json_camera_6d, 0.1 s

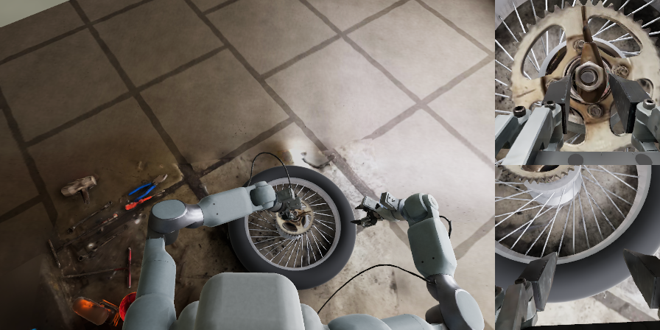R 434 203 1360, -45 21 87, 41 -81 41, 61. L 196 205 1417, 50 32 80, 15 88 -45, 33. Camera 1541, 0 -45 -89
{"right": {"position": [0.434, 0.203, 1.360], "rotation": [-0.793, -0.541, -0.281, 0.410, -0.814, 0.411], "gripper": 0.061}, "left": {"position": [0.196, 0.205, 1.417], "rotation": [0.854, -0.345, -0.388, 0.152, 0.881, -0.449], "gripper": 0.033}}

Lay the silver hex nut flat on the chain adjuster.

{"right": {"position": [0.434, 0.203, 1.360], "rotation": [-0.792, -0.542, -0.281, 0.411, -0.814, 0.411], "gripper": 0.062}, "left": {"position": [0.196, 0.205, 1.416], "rotation": [0.854, -0.347, -0.387, 0.151, 0.877, -0.456], "gripper": 0.037}}
